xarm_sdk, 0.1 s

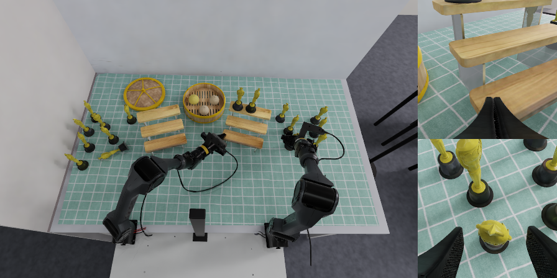R 394 -425 109, 63 -25 -74, -37 -93 0, 60. L 416 -96 70, 70 -67 -26, -69 -72 0, 0. Camera -89 -18 1022, 46 -1 -89, 2 -100 2
right.set_servo_cartesian([393.6, -425.3, 108.7, 179.7, -42.5, -21.3])
right.set_gripper_position(511)
left.set_servo_cartesian([416.1, -96.3, 69.9, 179.6, -74.9, -43.4])
left.set_gripper_position(0)

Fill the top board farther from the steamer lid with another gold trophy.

right.set_servo_cartesian([403.8, -428.7, 100.4, 179.7, -42.7, -21.2])
right.set_gripper_position(404)
left.set_servo_cartesian([409.4, -89.6, 41.5, 180.0, -70.3, -43.9])
